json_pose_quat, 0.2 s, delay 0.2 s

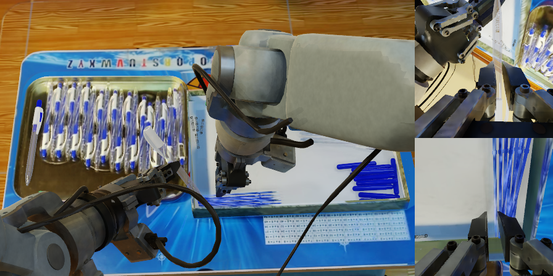R 539 -40 12, -1 17 -99, -100 -4 0, 12. L 526 25 109, 68 -50 -53, 10 79 -61, 9. Camera 88 -18 916, 51 0 -86, -1 -100 0
{"right": {"position": [0.539, -0.040, 0.012], "rotation": [0.058, -0.718, 0.691, 0.061], "gripper": 0.012}, "left": {"position": [0.526, 0.025, 0.109], "rotation": [0.364, -0.075, 0.873, -0.316], "gripper": 0.009}}

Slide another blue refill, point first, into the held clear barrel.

{"right": {"position": [0.540, -0.040, 0.008], "rotation": [0.059, -0.718, 0.691, 0.060], "gripper": 0.010}, "left": {"position": [0.526, 0.025, 0.110], "gripper": 0.000}}
